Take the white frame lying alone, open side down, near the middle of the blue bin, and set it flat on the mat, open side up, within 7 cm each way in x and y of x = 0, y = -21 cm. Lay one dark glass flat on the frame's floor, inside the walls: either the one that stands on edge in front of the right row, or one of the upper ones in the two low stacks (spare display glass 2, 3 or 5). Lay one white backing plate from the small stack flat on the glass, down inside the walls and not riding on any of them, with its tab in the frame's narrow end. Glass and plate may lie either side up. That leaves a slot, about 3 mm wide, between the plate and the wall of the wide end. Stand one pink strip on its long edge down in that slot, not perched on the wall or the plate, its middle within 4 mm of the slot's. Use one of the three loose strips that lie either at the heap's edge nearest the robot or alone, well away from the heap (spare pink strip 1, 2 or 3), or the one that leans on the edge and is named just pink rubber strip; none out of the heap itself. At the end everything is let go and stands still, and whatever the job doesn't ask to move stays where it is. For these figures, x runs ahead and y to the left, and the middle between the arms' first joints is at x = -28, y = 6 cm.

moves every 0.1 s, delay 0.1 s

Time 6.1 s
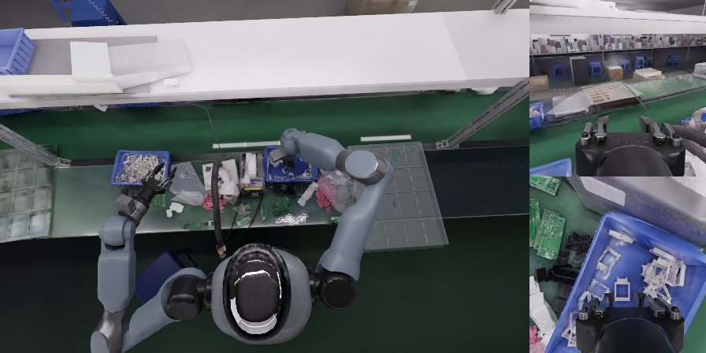C572 R522813366500600501454499589035e575682319 L403743343533535588594500465051e377748191

R500504498
R500504499
R501505499
R501505500
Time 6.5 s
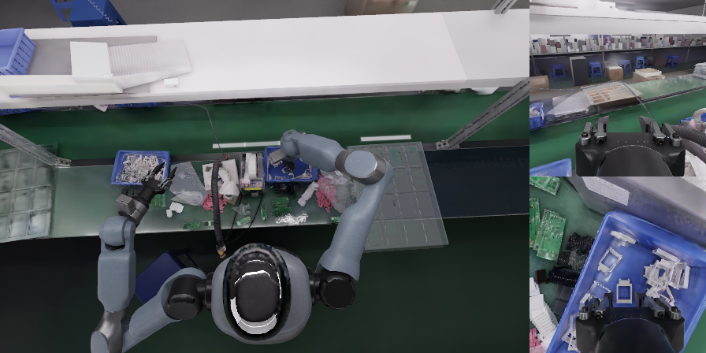C572 R522815365500600501454499589035e575683319 L403743343533535588594500465051e377748191

R500504500
R500504501
R500504502
R500503502
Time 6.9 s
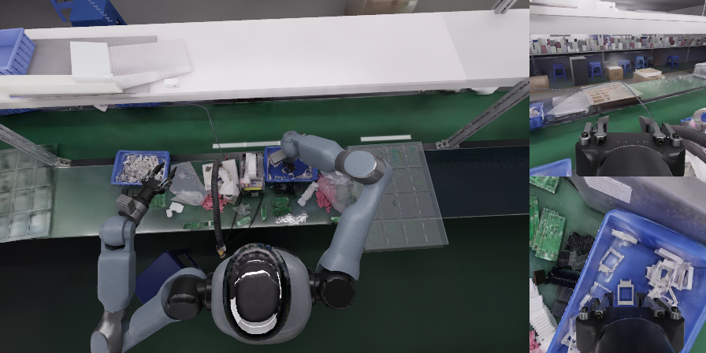C572 R522817365500600500454500589035e575684319 L403743343533535588594500465051e377748191

R500503502
R500504502
R499503501
R499503501
